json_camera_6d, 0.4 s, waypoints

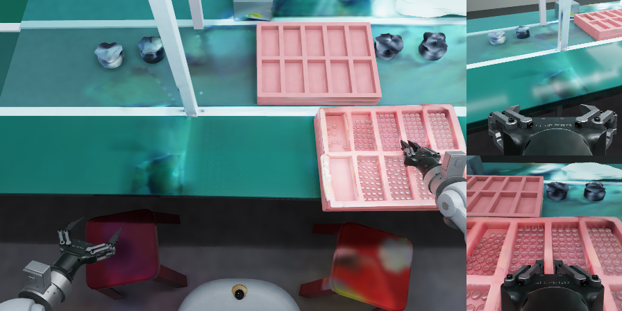R 513 -40 995, 1 -50 86, 100 -2 -2, 16. L -340 174 868, 22 -50 83, 96 26 -10, 102. Camera 1016, -3 -36 -93
{"right": {"position": [0.513, -0.040, 0.995], "rotation": [-0.023, -0.865, -0.502, 1.000, -0.018, -0.016], "gripper": 0.016}, "left": {"position": [-0.340, 0.174, 0.868], "rotation": [0.170, -0.823, -0.543, 0.960, 0.262, -0.096], "gripper": 0.102}}

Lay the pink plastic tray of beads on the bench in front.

{"right": {"position": [0.514, -0.049, 0.985], "rotation": [-0.020, -0.856, -0.517, 1.000, -0.013, -0.017], "gripper": 0.000}, "left": {"position": [-0.340, 0.174, 0.868], "rotation": [0.170, -0.823, -0.543, 0.960, 0.262, -0.096], "gripper": 0.102}}
